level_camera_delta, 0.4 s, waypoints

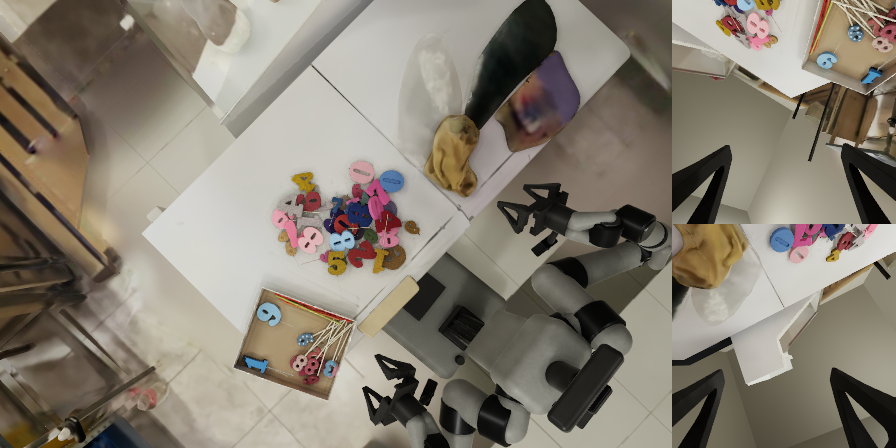R 407 1010 122, -59 64 49, -80 -38 -47, 89. L 88 1015 -269, -59 64 49, -26 42 -87, 89. Camera 1366, 0 100 6, 100 0 0

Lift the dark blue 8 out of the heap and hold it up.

R497519508495495501500
